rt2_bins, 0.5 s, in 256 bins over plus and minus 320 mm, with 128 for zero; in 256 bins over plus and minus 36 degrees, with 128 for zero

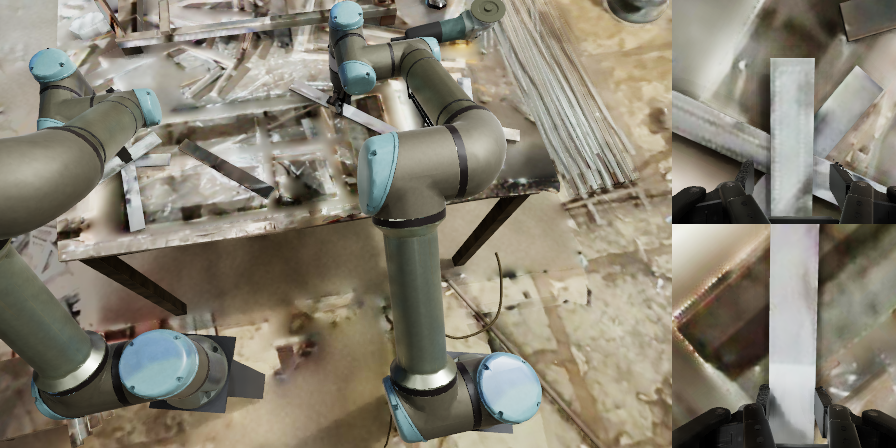R 731 19 15, 0 0 -100, -89 45 0, 38. L 523 585 47, 0 0 -100, -69 -72 0, 64. Camera -47 -3 1017, 38 2 -92, 6 -100 1

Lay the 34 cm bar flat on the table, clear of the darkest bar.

0 128 128 128 128 128 128 106 128 128 123 128 128 128 71
